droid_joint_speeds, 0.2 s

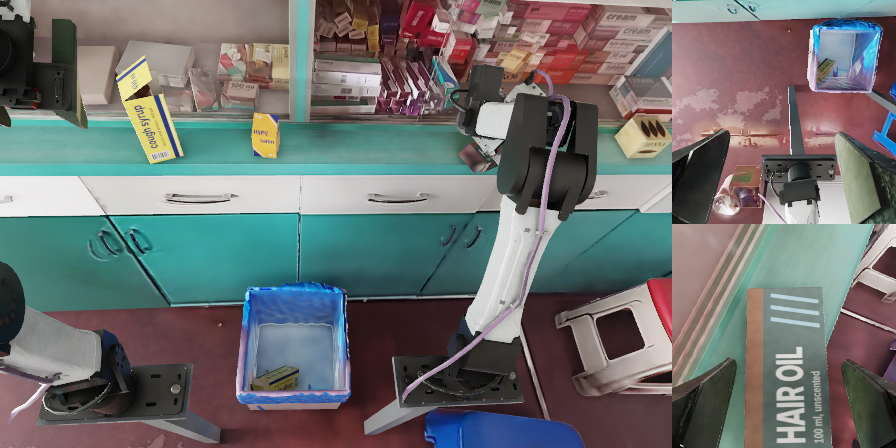R joints -10 127 84 -2 46 36, 499 -466 945, 36 -79 -50, -91 -41 -1, 87. L joints 10 85 111 -88 6 10, 271 309 1220, 48 -2 -88, -2 -100 1, 87. Camera -119 6 1611, 51 -11 -85, -5 -99 9

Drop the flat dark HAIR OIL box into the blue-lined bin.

[0.00, 0.06, -0.03, 0.11, 0.00, -0.01, 0.00, 0.00, 0.00, 0.00, 0.00, 0.00, 0.00, 0.00]
